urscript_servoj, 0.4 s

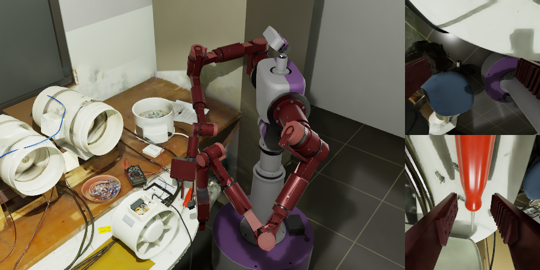R joints 0 115 -18 -67 -96 -50 29, 424 231 6, 16 41 -90, -93 37 0, 36. L joints 50 63 -58 -115 -53 127 -50, 381 392 31, 2 -1 -100, -2 -100 1, 92. Camera 503 1560 1235, -9 -82 -56, -99 11 0
servoj([-0.0037, 2.0039, -0.3137, -1.1712, -1.6687, -0.8740, 0.5003]) # right
rq_move(156) # right
servoj([0.8747, 1.0923, -1.0164, -2.0052, -0.9319, 2.2122, -0.8733]) # left
rq_move(0) # left

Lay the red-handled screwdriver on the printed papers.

servoj([-0.0752, 1.9926, -0.2540, -1.1579, -1.7515, -0.9252, 0.4774]) # right
rq_move(157) # right
